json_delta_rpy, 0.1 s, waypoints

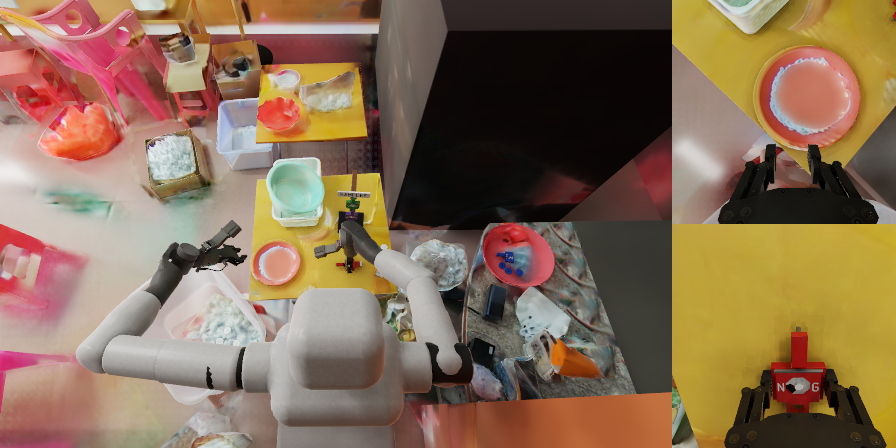R 448 -59 16, 0 0 -100, 100 6 0, 48. L 425 336 206, 40 -41 -82, -72 -70 0, 30. Camera -83 4 1414, 46 -1 -89, -2 -100 0

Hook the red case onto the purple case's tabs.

{"right": {"position": {"x": 2.8, "y": 1.6, "z": 38.4}, "rotation": {"roll": 0.1, "pitch": 0.1, "yaw": 0.1}, "grip": 0.54}, "left": {"position": {"x": 0.0, "y": 1.1, "z": -0.8}, "rotation": {"roll": 0.0, "pitch": 0.0, "yaw": 0.1}}}
